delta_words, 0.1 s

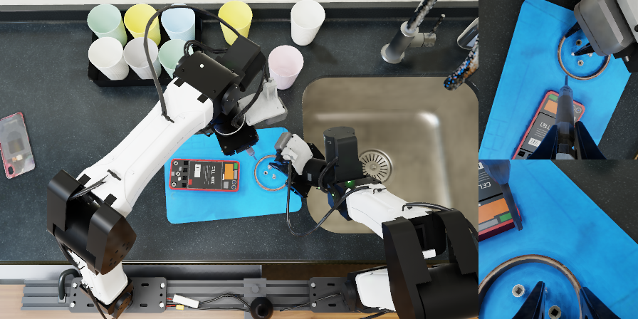R 75 857 224, -69 63 35, 47 2 88, 26. L -1 731 237, 25 96 -8, 34 -17 -92, 14. Camera 887, -1 96 26, 100 1 0

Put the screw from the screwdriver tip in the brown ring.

R up 2 away 1 tipaway 0 open 1 L left 43 up 7 tipaway 7 cw 13 tipleft 4 close 14
